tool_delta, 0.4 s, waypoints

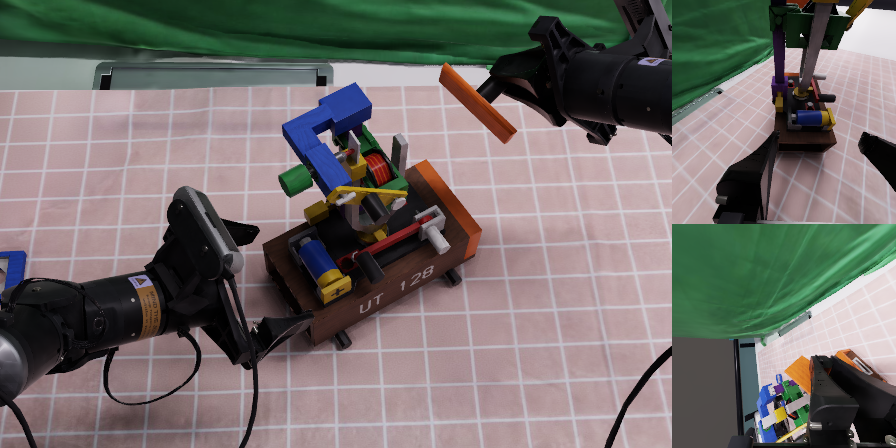R 161 631 518, -63 53 57, 53 83 -18, 18. L -62 744 366, 74 50 44, 51 0 -86, 97. Camera 861, 0 87 49, 100 0 0

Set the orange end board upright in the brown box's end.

R491640539493479558482 L500500500500500500501
